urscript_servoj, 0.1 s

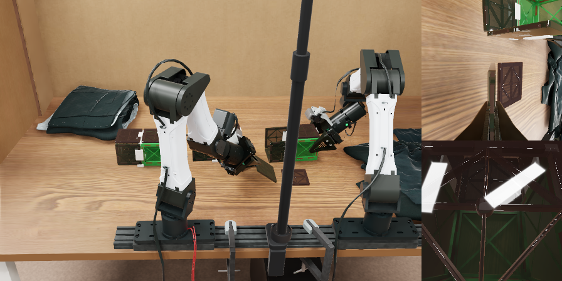R joints -4 129 85 -57 -49 -105, 379 -158 43, -6 75 -66, 100 8 1, 78. L joints -30 89 21 26 27 -52, 254 23 57, 37 -72 -58, 1 -63 78, 6. Camera -862 171 862, 84 -1 -54, -1 -100 0
servoj([-0.0723, 2.2491, 1.4884, -0.9994, -0.8469, -1.8357]) # right
rq_move(40) # right
servoj([-0.5168, 1.5461, 0.3743, 0.4491, 0.4667, -0.9095]) # left
rq_move(239) # left

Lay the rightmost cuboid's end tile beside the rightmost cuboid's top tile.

rq_move(65) # right
servoj([-0.5307, 1.5809, 0.3726, 0.4876, 0.4784, -0.9289]) # left
rq_move(255) # left
